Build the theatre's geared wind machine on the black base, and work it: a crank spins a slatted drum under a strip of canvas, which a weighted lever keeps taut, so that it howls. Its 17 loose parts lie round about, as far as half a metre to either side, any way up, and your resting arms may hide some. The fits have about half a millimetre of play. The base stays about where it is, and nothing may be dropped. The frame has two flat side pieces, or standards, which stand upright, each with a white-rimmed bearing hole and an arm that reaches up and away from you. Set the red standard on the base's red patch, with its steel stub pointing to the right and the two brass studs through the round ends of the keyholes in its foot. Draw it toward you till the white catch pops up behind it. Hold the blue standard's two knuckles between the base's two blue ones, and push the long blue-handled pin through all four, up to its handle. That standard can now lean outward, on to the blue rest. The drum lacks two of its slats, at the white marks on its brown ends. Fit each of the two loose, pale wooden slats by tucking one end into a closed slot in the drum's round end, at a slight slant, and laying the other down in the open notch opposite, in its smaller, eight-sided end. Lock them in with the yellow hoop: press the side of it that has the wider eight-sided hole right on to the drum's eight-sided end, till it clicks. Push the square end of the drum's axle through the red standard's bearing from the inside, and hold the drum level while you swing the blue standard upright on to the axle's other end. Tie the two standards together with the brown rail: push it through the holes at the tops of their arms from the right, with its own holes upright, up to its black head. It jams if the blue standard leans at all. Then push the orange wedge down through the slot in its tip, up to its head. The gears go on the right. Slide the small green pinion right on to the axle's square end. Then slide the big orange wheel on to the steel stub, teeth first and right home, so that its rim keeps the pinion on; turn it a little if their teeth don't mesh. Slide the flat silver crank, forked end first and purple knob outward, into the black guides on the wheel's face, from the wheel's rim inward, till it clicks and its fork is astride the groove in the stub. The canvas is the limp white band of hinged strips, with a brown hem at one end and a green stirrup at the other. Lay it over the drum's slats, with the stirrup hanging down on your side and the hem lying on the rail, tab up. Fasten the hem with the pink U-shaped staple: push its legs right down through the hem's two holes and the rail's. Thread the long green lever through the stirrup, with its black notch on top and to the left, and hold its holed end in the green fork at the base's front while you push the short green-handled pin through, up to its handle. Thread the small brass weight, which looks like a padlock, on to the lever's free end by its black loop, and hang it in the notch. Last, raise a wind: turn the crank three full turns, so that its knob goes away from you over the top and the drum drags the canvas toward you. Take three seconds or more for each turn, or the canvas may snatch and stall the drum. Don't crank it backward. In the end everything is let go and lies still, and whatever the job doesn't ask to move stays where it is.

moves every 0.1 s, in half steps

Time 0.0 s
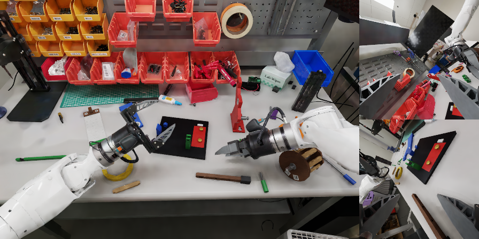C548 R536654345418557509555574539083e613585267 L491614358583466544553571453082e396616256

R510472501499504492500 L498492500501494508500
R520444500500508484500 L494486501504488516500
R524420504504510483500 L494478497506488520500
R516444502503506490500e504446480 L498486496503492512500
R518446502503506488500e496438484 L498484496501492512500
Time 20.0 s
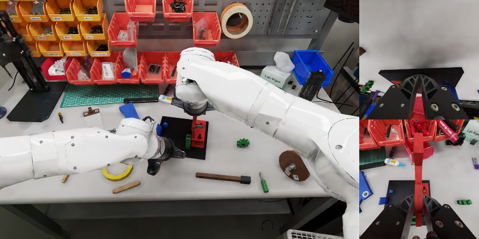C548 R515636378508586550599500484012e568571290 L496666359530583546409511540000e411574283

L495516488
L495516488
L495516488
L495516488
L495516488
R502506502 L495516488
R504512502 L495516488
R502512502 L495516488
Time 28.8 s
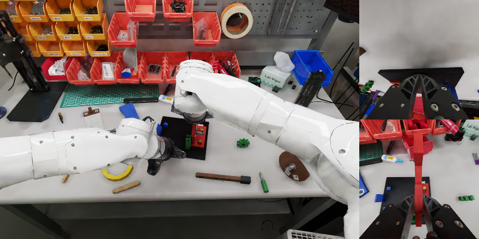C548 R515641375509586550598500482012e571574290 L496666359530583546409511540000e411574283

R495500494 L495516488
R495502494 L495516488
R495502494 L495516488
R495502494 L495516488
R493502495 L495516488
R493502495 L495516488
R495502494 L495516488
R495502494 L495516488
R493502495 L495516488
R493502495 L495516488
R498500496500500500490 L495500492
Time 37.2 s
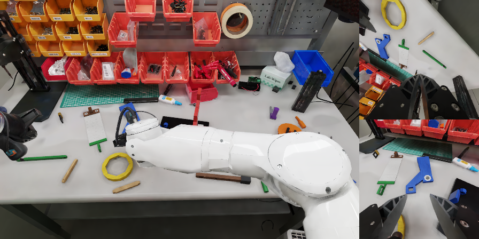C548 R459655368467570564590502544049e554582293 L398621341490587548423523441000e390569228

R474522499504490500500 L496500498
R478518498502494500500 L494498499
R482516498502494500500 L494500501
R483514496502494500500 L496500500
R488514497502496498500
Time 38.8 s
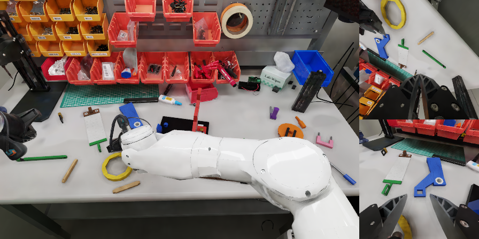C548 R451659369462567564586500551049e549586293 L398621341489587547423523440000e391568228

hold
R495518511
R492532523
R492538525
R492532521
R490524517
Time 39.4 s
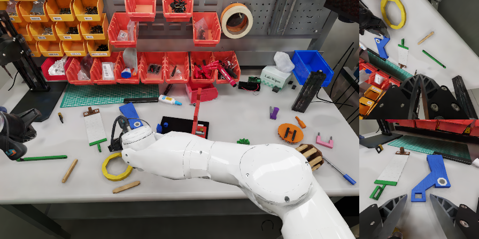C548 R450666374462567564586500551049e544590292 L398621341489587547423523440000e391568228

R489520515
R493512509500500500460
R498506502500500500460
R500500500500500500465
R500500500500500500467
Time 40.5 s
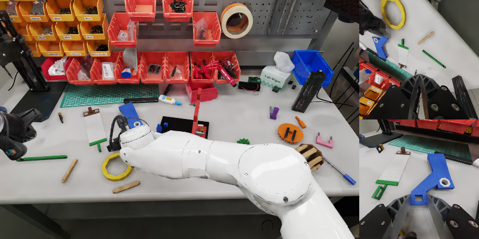C548 R450664372462567563586500552034e544589292 L398621341489587547423523440000e391568228

R511464491e529492505
R504484500
R502494504
R502494504
R502494504
R502494504
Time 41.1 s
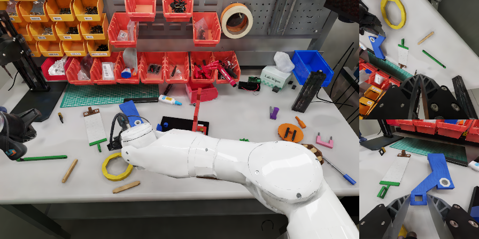C548 R451661371462567564586500552034e547588293 L398621341489587547423523440000e391568228

R500494502
R500496502
hold
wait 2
R502490498507488487490
R504480496512478477490
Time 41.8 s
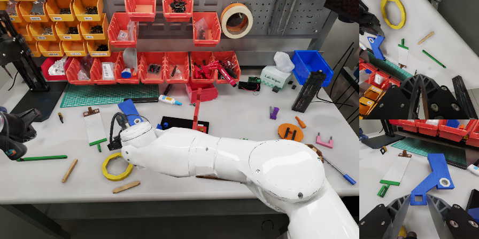C548 R451659372462567563583494556034e547586293 L398621341489587547423523440000e391568228

R502476496514474475490
R499476494514472475490
R501476494514472475490
R502476496516472474490
R502476496515472472490
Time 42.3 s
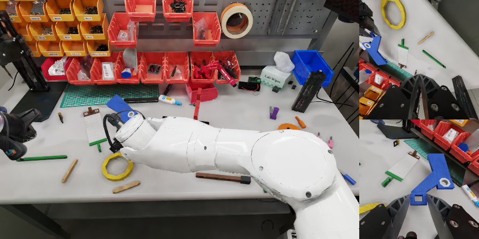C548 R452653370462568562562469572034e547577291 L398621341489587547423523440000e391568228

R503478494513472473490
R501476494514472475490e497472492
R504478496514472475490e497474492
R503478494512472475490
R508476497514474475490
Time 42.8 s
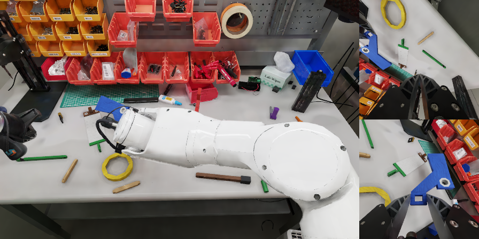C548 R453647369462570561533449580034e545569289 L398621341489587547423523440000e391568228

R504476496516472474490
R504478496516472474490
R504476496514472475490
R504476496514472475490
R504476498514472475490e495476486
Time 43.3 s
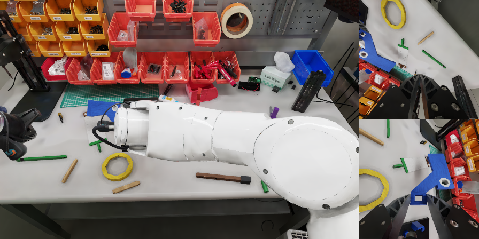C548 R454641368462571560499435576034e543559284 L398621341489587547423523440000e391568228

R504478496514472475490e497480488
R501478494512472477490
R506476497514472475490
R506478497514472475490 L506480499505490487528
R506478495514472475490 L512462499508480475528
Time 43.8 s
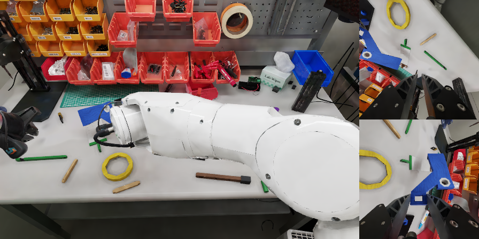C548 R454635366463572558466431564034e541553280 L399619341493587549428529437016e391567227

R506478497514472475490e501482488 L510452501507476473519
R506478497514472475490e503484492 L512452501507476473500e511476485
R502478496512474481490 L512456501508478475500e513472485
R504480498510478483490 L506464499504482480500
R508486499509484485490 L508472501504486483500
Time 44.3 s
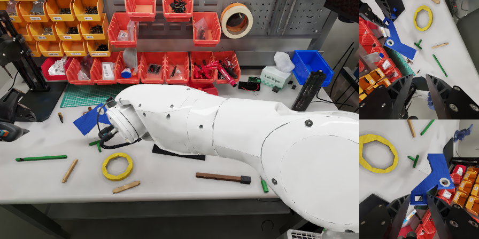C548 R455630365463573557440434545034e541549277 L402608341503585553450547427027e393563224

R506492501505492491490 L502484502503492492500
R504496498503492492490e509502505 L504486500501494492500
R504498498503490492490e511506507 L504486500501494490500
R500496496501492494490 L504484500501494490500e507484493
R502498498501492494490 L504486500501492492500e509482493
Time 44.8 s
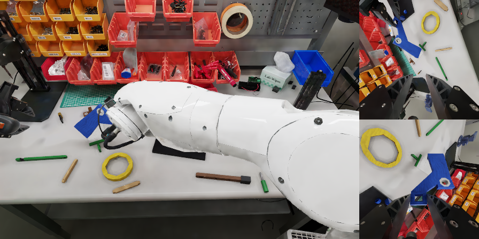C548 R455628365464574557432437538034e542548277 L403604341507584555459552425027e393562223

R500494500503490494490 L500486500501492492500
R504494500505492491490 L506488499501494492500
R504496502503496494490 L502490500501496494500
Re509508509 L502494500
Re509510511
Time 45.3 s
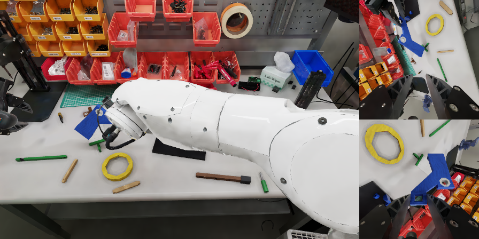C548 R456627365464574557427439532034e542548277 L404602341509583556465555424027e394561222

R500504498
hold
hold
R502492500505488491490 L506482499501490488500
R504482498510476481490 L514464501501480474500
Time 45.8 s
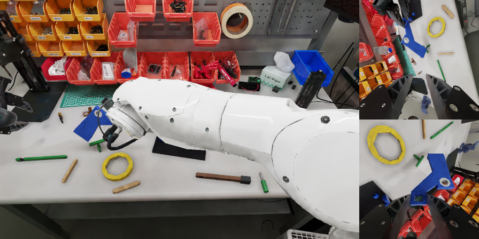C548 R455626364463574556423442527034e543547277 L405600341511582556473557422027e394561222

R508476497514472477490 L516454500503478470500
R506474497514470477490 L516456500501478470500e509484491
R506476497514470477490e505490493 L524468500501480470500e511482491
R506474499514472477490e508492495 L528478501499478472500
R504472496512472479490 L538492498497480470500
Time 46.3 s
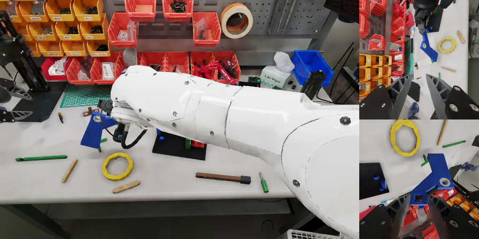C548 R457621363464576555409459498034e543544274 L412591341523577560506560420027e395559221

R502470498512472479490 L548498497497482470500
R504470500514470479490 L550504497497482468500
R506472501514470479490 L552504499497482468500
R506474497514472479490 L550504499495482468500
R506472501514472479490e510494497 L552504497495484468500
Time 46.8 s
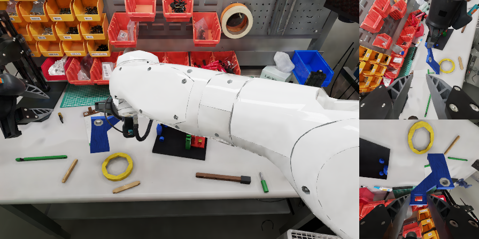C548 R458615362465577553407479468034e543541271 L424590341534570563537551423027e394562219

R506474497514470479490e512498501 L552504497493484469500
R502474498512470481490 L552504497493484469500e499506494
R504474496512470479490 L548508499493486467500e499506492
R504470498514472479490 L544514496491486469500
R506472499514472479490 L538522496489486469500
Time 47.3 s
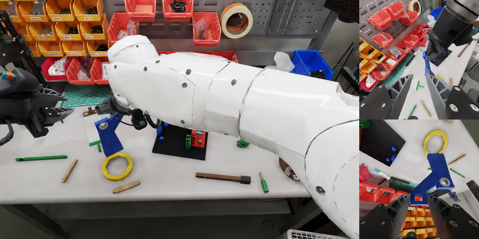C548 R458609361465578552418502442034e545539270 L436592341544563564561531427027e393565217

R504474500512470479490e510498501 L536530496489486467500
R506474499512470481490e510500503 L528542497489486467500
R502474498512470483490 L528548497487488467500
R504474496512470481490 L526550497487488467500
R502470496512470481490 L526548497487488467500
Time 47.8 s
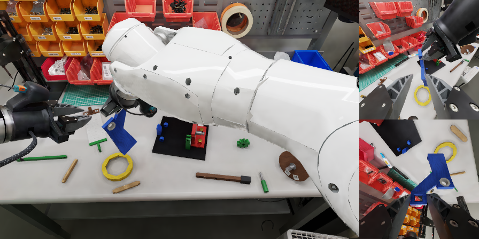C548 R460603360465579551440523423034e546538269 L443601341555553564575503434027e392569215

R502480500507484489490 L526548499485490471500
R500490502 L526544503487492475500e501494506
L522530504492496485500e501492506
Re489494489 L515528505495498494500
Re489492487 L515518511498498496500
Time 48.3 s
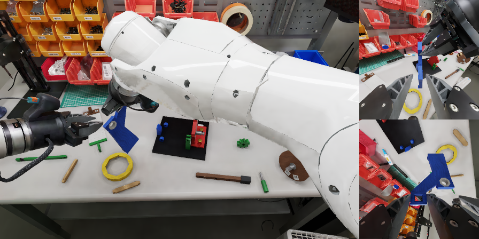C548 R460602360465579550444526421034e545538268 L448608343559549564578487439027e392569216

R502498504 L519518510
L517514508
L515512507498500498500
L515512505
L515512505500500498500
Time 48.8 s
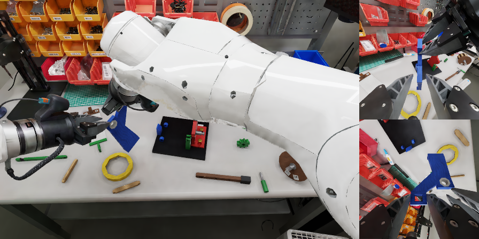C548 R460602360465579551444526421034e545537267 L451611345559549564578485440027e391571220

L515512505500500496500
L510512503
L506506499
Re493496493 L504502500
Re493496493
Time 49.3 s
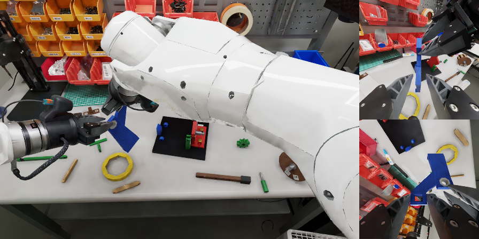C548 R460602360465579551444526421034e544537267 L452612346560548564578483440027e390572221

hold
hold
hold
L509512509
L516518517
L514514517
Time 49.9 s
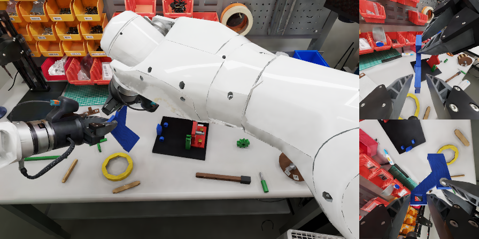C548 R460602360466579551444526421034e544537266 L454615348560548564578483440027e389573223

L510508515
L507508513
L507508511
L503506510
L503506510
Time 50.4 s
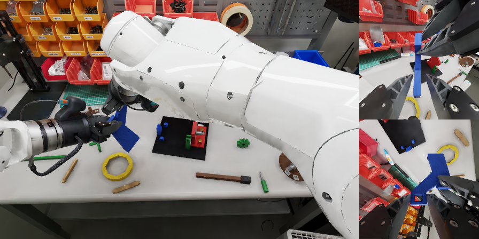C548 R460602360466579551444526421034e544537266 L457617350560548564578483440027e389576227

L505506512
L507506511
L503504508500500500472
L498502504500500500472
L500498500500500500486
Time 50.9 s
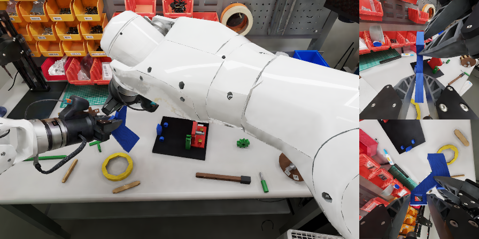C548 R460602360465579551444526421034e544537266 L457618352560548564578483440012e388577229

L502498500500500500489
L502498500500500500489
L502498500500500500489
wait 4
R500500500500500500514
R500500500500500500512
R500500500500500500510
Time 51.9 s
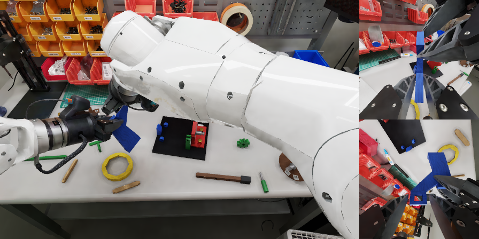C548 R460601360466579551444526421045e544536266 L458617352560548564578483440012e388577229

L494502503
L494502503
L496502500
R505486489 L496502500
R510474481
R519452470
R526438461
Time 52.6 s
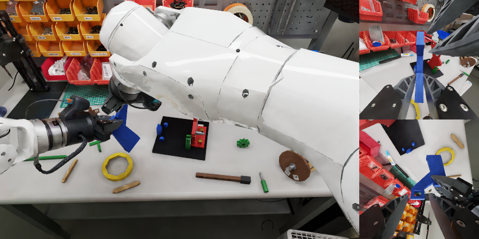C548 R463596355466579551444527421045e546534263 L458618352560548564578483440012e388577229

R518454476
R507480493e500488482
Re493496491
hold
hold
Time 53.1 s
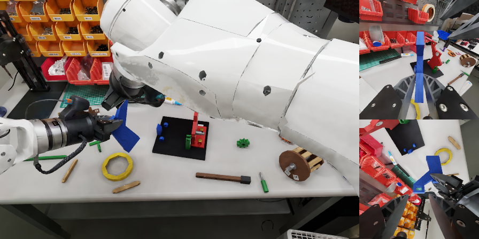C548 R464591354465579551444527421045e548530259 L458618352560548564578483440012e388577229

hold
R528512495498502500485
R555522490498504500485
R574522493498508502492
R554512495498506502500
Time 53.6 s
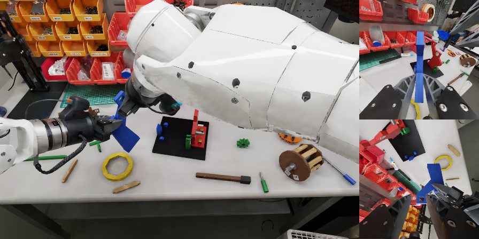C548 R473596352466579551442525423031e554528257 L458618352560548564578483440012e388577229

R554512495496504500500e524486476 L502470500496496498490
R562516494498504502500e529486473 L502442500491494495490
R576520494498508500500 L506418503493492493490
R554514495 L504442504495494494490
R552512495498504502500 L512442503495496494490
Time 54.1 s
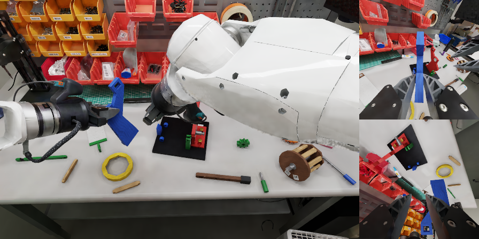C548 R487601350468580550439523424031e562526252 L458606352557551564581476447012e388579231

R561518492498504502500 L514438501491492495490e500502524
R576522492496506502500 L518422500493492493490e499506532
R552512495 L512446499496496496490
R552512495498506502500 L519456510497496494490
R560518492498506502500 L524462518493492493490
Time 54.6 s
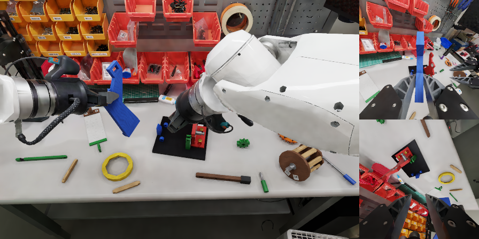C548 R501606348469581549436520426031e572526249 L460594353554554564584469455012e388584241

R573522491498506502500 L532454521493494491490
R552514493 L526462516495498494490
R550514493496504502500 L521486530492496497490
R560518492496506502500 L525502548489494495490
R572524493496506502500 L530502555489492493490
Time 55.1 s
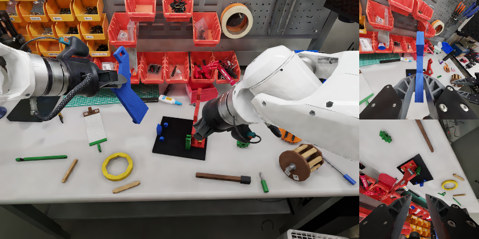C548 R516611346470582548433518428031e581527245 L465589362553556564585462463012e392591259

R550514493 L522498538493494495490e528522562
R550514493498504502500 L520504540493496495490e532526559
R560518492498506502500 L521506554493494493490
R571524491496508502500 L524512562491492493490
R550514493 L518508542494494497490
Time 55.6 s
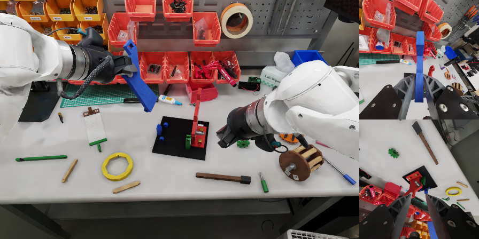C548 R531616344471583548430516430031e590530242 L470591375551558564585456472012e401596274

R548514493498504504500 L516518537494494497490e532518539
R559518490498504502500 L516528543491492495490e534524539
R571524489496506502500 L521536546489492491490
R548516493498504502500 L513522531493494495490
R548516493498506504500 L510536519496496496490
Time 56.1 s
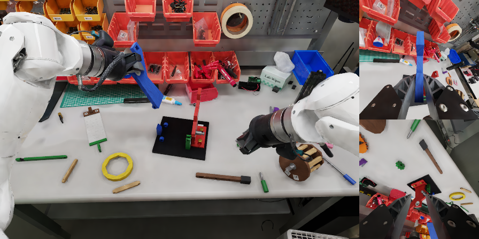C548 R544621342472584547428514432031e598534238 L472598384549560564585450481012e407599281

R559520490496506502500 L510548517496496496490
R571524489496506502500 L512560515494496497490
R548516493 L511538509
R548516493498504504500 L506538503
R558518492498506502500 L506546503
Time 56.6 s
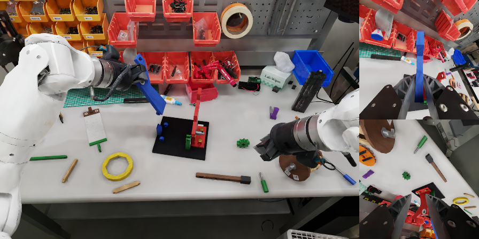C548 R558627339473584546425512435031e604538234 L473610387548560563584448485012e408604280

R571524491496508502500 L506558499498500500490
R548514493 L504538498
R550514495498504502500 L504536498
R560518494498506502500 L504544500
R572524493498508502500 L504558498e484508478
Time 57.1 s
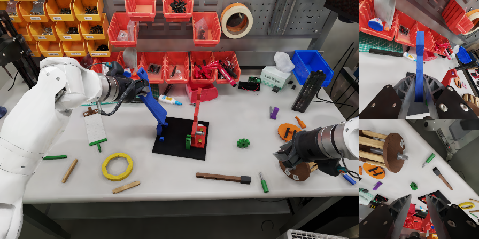C548 R573632337474585545422510438031e609541230 L474623388548561563584448486012e406610277

R548516493 L504538496e484498481
R550516493498504502500e505504489 L500542496
R560518492498506502500e505504491 L506548497
R576524492498508500500 L504560496
R550516495 L504540496
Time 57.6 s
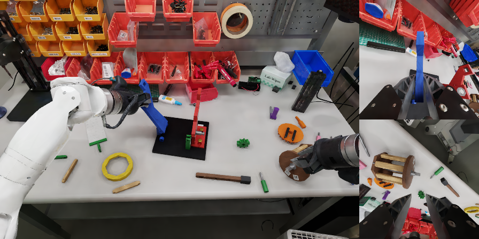C548 R587637335475586545420508440031e611544227 L473635388548561563584448486012e404611274

R550516493498506502500 L504516496
R560520492498506502500 L504498498
R571526491496506502500 L504496498e492486497
R550518493 L504496498e492484497
R552520493498506502500e501502506 L504498498
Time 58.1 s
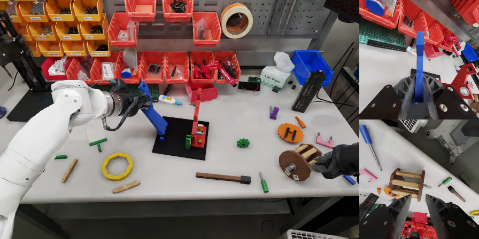C548 R600641333475586544418506443031e614547227 L473636388548561563585448486012e403610273

R559524490498506502500e501502506 L508498497
R575530487496508500500 L506498499
R551520491
R549522491496504500500
R559524490496504500500 Le492486497
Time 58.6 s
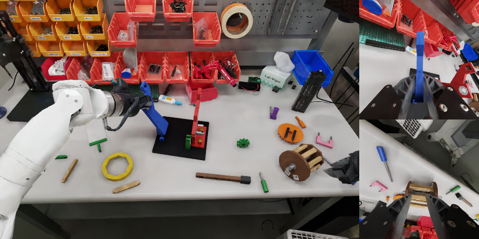C548 R615646331477587544416504446031e615548228 L474636387548561563584448485012e403610273

R573530489496508500500 Le492484497
R551524489496506502500 L496502500
R549524489
R561526490498504502500e506512520
R569532487496508500500e506514523
